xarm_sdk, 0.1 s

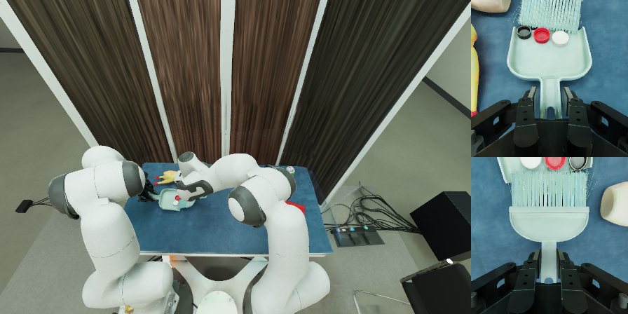R 471 139 85, 0 -5 -100, 100 -8 1, 19. L 466 391 63, 3 -49 -87, -100 -7 0, 32. Camera -111 -57 1082, 66 -1 -75, 3 -100 3
right.set_servo_cartesian([471.2, 138.8, 84.6, 179.5, 2.6, 85.2])
right.set_gripper_position(194)
left.set_servo_cartesian([466.4, 390.6, 63.0, 179.9, -29.6, -86.0])
left.set_gripper_position(322)

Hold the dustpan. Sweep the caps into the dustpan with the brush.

right.set_servo_cartesian([470.8, 156.4, 89.5, 179.6, 1.8, 85.0])
right.set_gripper_position(0)
left.set_servo_cartesian([466.3, 386.4, 63.8, 180.1, -30.0, -85.8])
left.set_gripper_position(1)
